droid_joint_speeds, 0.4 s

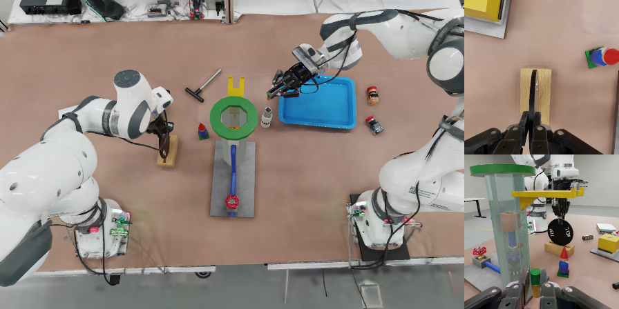R joints -18 31 37 -118 59 106 -139, 407 -138 203, -48 84 -23, 87 50 1, 13. L joints 9 -35 -56 -158 -37 132 -10, 272 280 161, 1 0 -100, -7 -100 0, 6. Camera -194 11 1120, 37 1 -93, -3 -100 -2

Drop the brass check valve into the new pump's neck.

[0.01, 0.12, -0.02, 0.04, -0.05, -0.03, -0.07, 0.99, 0.00, 0.00, 0.00, 0.00, 0.00, 0.00, 0.00, 1.00]
